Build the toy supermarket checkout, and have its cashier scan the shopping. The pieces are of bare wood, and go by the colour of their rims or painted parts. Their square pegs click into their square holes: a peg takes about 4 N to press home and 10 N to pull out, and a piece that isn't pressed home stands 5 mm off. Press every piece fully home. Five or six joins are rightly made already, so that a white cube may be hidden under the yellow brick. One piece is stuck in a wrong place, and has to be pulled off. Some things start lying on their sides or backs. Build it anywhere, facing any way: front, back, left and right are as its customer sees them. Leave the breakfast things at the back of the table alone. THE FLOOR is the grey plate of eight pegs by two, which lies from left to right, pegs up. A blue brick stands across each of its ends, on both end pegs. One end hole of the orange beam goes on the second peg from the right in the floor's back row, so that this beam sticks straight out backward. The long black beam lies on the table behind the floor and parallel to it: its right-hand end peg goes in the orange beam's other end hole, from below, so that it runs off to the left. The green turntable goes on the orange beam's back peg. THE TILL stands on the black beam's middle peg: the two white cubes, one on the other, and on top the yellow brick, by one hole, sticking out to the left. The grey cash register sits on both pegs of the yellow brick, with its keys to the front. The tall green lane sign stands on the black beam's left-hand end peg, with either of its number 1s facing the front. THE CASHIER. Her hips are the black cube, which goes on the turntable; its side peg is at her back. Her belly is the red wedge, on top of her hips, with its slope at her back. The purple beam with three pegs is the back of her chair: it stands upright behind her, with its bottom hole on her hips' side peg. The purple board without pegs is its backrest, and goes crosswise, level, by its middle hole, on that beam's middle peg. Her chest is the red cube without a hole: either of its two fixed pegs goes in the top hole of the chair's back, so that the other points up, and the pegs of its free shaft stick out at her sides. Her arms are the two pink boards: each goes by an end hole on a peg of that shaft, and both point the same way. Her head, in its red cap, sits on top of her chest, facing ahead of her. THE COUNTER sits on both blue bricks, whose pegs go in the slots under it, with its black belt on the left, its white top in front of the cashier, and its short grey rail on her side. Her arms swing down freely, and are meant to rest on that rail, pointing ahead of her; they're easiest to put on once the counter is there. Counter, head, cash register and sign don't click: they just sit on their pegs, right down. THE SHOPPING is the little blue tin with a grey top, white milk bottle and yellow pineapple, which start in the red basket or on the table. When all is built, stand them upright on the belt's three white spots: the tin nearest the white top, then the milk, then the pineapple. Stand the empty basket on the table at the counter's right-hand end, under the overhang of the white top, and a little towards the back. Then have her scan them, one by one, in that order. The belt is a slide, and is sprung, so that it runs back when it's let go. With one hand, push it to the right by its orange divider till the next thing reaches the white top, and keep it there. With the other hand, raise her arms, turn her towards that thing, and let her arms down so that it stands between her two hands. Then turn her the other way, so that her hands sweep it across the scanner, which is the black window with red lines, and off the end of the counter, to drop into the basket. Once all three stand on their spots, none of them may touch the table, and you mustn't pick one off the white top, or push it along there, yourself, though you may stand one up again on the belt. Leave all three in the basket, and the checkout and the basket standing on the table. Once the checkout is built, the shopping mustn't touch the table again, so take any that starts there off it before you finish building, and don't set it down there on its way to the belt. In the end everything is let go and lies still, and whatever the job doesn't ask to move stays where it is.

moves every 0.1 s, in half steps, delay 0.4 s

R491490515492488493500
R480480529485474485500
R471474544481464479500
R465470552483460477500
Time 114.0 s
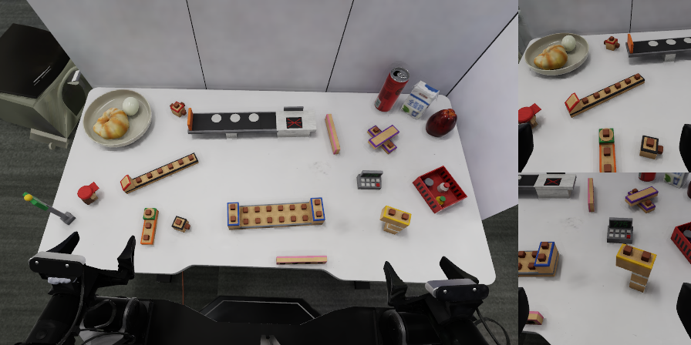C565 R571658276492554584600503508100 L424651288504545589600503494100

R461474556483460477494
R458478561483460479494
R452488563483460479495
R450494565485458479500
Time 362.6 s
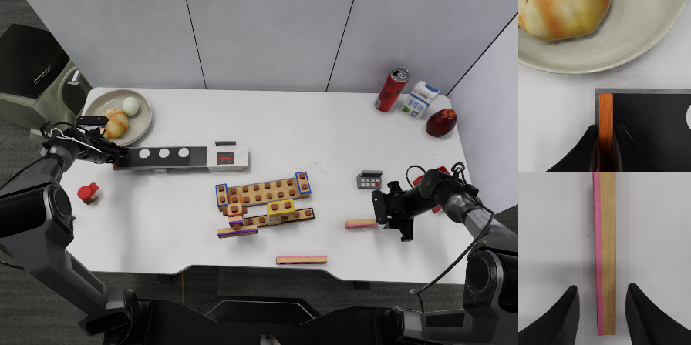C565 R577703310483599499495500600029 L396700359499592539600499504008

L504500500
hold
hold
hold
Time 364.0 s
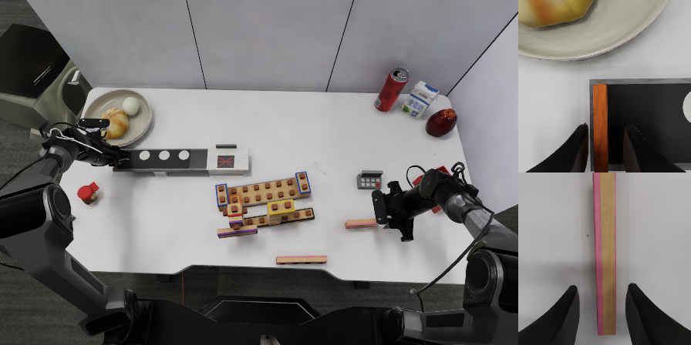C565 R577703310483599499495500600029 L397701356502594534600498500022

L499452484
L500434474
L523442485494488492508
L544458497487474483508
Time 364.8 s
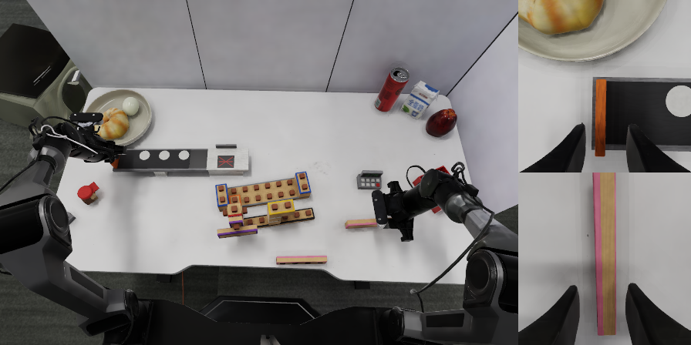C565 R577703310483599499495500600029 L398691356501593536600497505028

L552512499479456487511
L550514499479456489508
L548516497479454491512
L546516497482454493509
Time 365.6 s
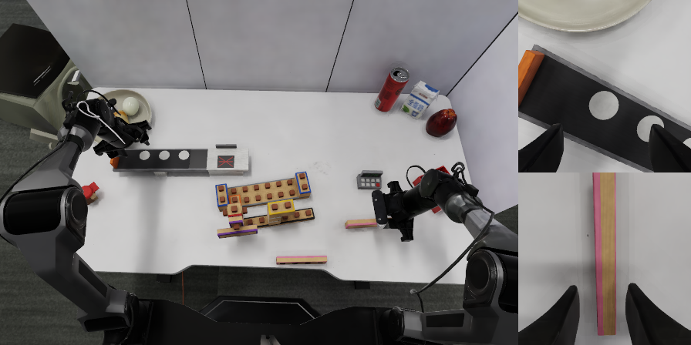C565 R577703310483599499495500600029 L415689360502598522586487549057

L542520491486452503512
L540520492486452505509
L539520490488452507509
L539518490488452507505
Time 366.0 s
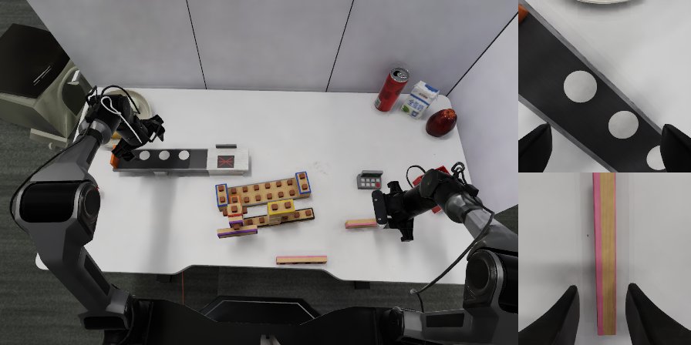C565 R577703310483599499495500600029 L423692361499599514568490573075

L539518488491452509500
L537518488493454508500
L523512489493468508500
L519512489494472508500
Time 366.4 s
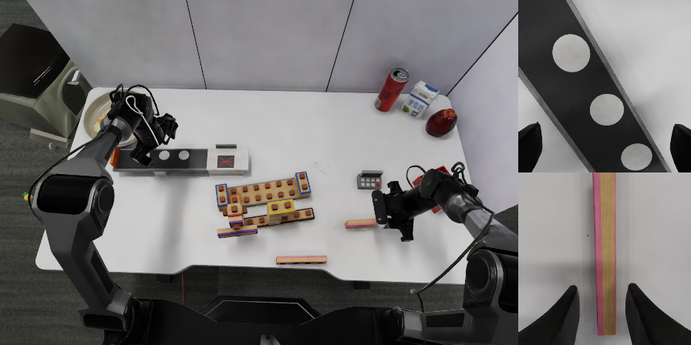C565 R577703310483599499495500600029 L430695361494599509546495589088

L519510489494472508500
L519510489494472508500
L513508489494480506500
L509506489496482506500
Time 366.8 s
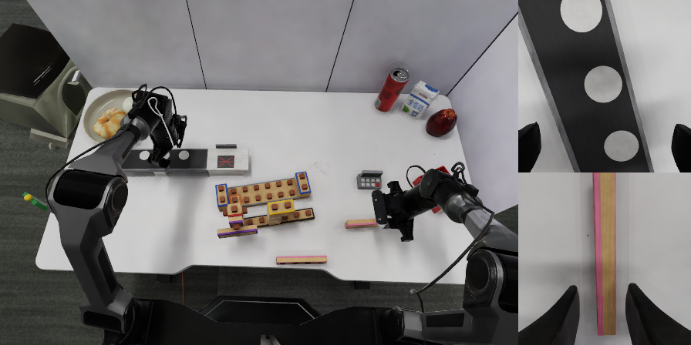C565 R577703310483599499495500600029 L436697360489599505525498597089

L509504489496482508500
L513506489496480508500
L513506489496480508500
L511506487496482506500
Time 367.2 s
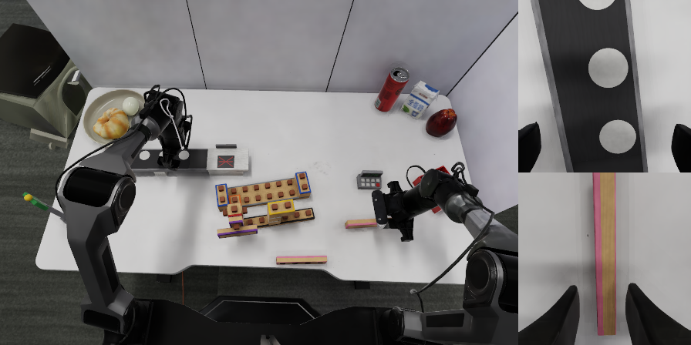C565 R577703310483599499495500600029 L439698360485599503513499599089

L503504490496490506500
L499502490494496504500
L495502490494498504500
L495502490494498504500
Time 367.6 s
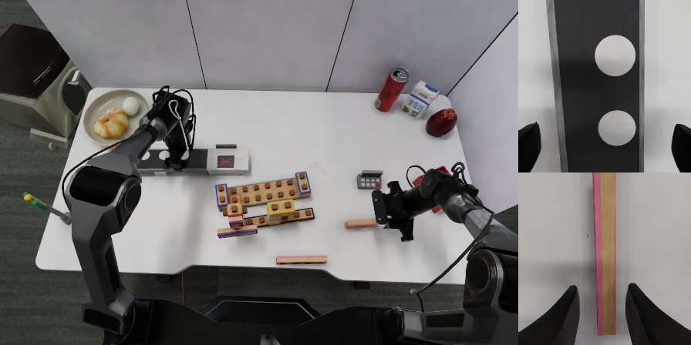C565 R577703310483599499495500600029 L442699360482598502502498600089

L496502492494500504500
L495502490494500502500
L498502492
L500502496
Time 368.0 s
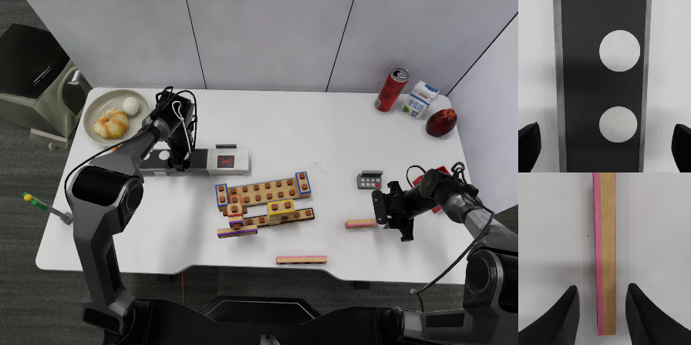C565 R577703310483599499495500600029 L443699359481598502498498600089

hold
hold
hold
hold
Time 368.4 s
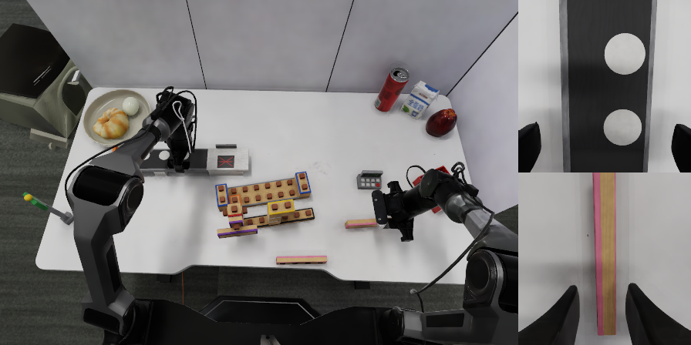C565 R577703310483599499495500600029 L442699359480598500497499600089

L496516498
L494530500
L494536502
L492538504
L493532508
L493528508506502498500
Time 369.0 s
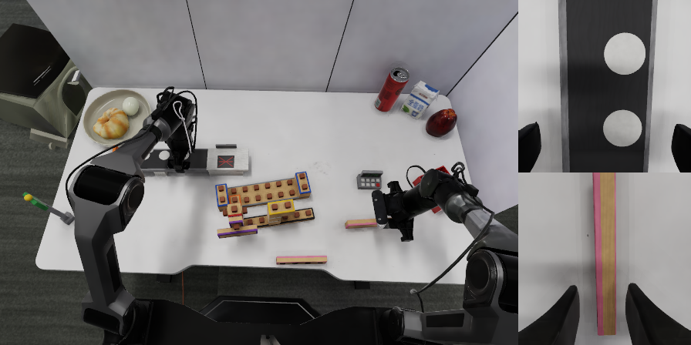C565 R577703310483599499495500600029 L442700358480598499497500600089

L493524508506502498500
L493520508
L493518510
L493520510
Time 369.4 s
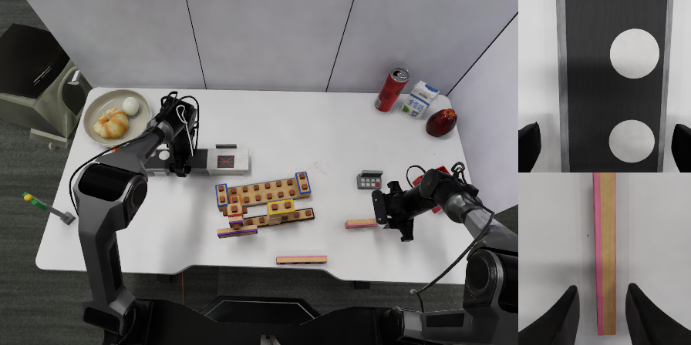C565 R577703310483599499495500600029 L442705358480598497498502600089

L493520508
L493514508
L493510508
L493506508
